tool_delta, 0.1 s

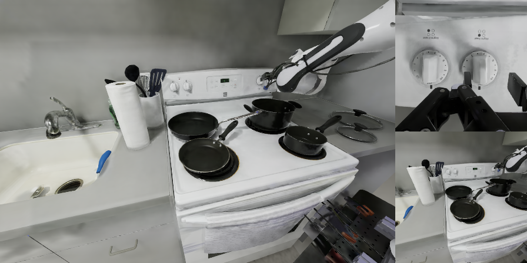R 402 179 863, -21 45 87, -97 0 -23, 48. Camera 404, -1 53 85, 100 2 0

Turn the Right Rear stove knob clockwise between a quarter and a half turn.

R501495531500492500501
